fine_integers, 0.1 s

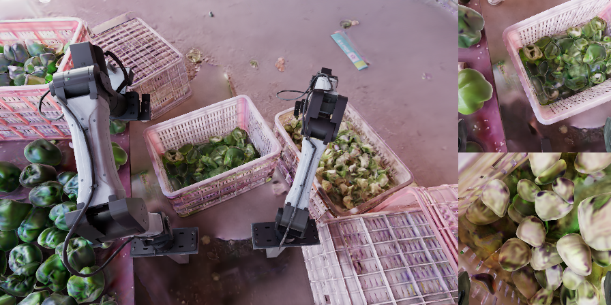R 484 -386 319, 13 -5 -99, -30 -95 1, 97. L 280 233 665, 47 -1 -88, -3 -100 -1, 98. Camera -180 -18 1202, 51 -1 -86, -6 -100 -2
48400,-38639,31940,30720,-4684,2136,9711,27985,23311,66495,-30455,438,-7693,9820

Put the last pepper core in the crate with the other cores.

48848,-38580,34738,30602,-4669,2845,9820,27980,23314,66507,-30454,436,-7699,9820
